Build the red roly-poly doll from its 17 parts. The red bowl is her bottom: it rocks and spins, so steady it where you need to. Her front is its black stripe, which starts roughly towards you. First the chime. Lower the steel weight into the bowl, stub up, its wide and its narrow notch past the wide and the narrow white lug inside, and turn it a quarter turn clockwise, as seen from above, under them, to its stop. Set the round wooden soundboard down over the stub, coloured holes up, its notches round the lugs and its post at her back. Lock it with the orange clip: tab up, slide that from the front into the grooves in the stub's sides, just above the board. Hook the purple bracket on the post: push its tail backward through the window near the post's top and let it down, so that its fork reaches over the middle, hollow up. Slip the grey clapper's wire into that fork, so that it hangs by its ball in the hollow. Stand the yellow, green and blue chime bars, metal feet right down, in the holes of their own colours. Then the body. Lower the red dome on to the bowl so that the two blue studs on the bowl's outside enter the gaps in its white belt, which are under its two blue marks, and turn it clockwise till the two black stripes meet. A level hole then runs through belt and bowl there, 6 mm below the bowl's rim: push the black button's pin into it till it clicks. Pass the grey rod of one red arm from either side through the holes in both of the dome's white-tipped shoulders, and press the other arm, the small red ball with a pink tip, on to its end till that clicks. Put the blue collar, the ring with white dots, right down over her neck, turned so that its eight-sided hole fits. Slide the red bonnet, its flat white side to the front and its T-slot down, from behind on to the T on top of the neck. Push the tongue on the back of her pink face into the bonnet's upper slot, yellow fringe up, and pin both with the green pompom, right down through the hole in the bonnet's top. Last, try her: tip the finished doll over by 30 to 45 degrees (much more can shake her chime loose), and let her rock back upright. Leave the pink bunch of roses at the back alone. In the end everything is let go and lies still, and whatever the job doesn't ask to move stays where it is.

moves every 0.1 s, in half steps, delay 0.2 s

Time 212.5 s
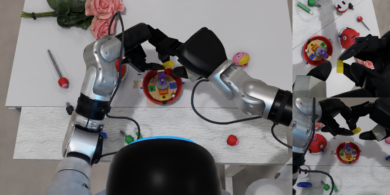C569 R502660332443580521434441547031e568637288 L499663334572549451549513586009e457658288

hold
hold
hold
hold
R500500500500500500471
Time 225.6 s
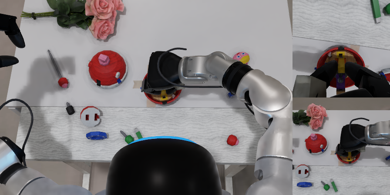C569 R498691329501600501401501489009e546639300 L431632328561579495539475589019e425641277

R503504499
hold
hold
hold
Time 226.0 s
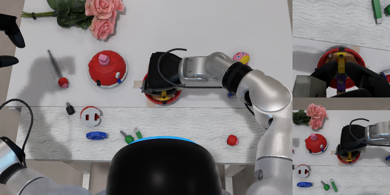C569 R499692329501600501401502489009e546639300 L431632328561579495539475589019e425641277

hold
R500500500496500500494
hold
R500502500
R499504502
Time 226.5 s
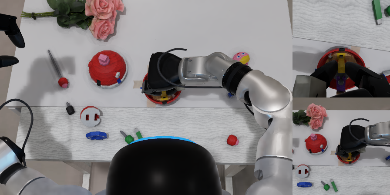C569 R499692329502600500401502488009e546639300 L431632328561579495539475589019e425641277

R497506501
R498508499
R500510496
R502512497
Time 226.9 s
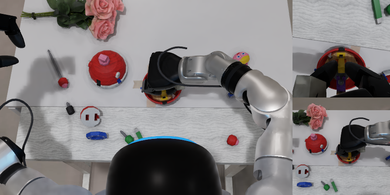C569 R499692329501600500401501489009e545640300 L431632328561579495539475589019e425641277

R501512498
R501510498
R501512498
R501512498
